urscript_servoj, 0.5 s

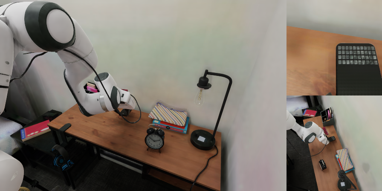R joints 8 33 -10 -125 -25 185 66, 643 14 58, 43 -3 -90, 9 -99 8, 57. Camera -27 -389 643, 80 32 -51, 37 -93 -1
servoj([0.1422, 0.5730, -0.1809, -2.1753, -0.4362, 3.2341, 1.1481])
rq_move(73)

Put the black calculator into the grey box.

servoj([0.0688, 0.4285, -0.0087, -2.1315, -0.5664, 2.8987, 0.8298])
rq_move(203)
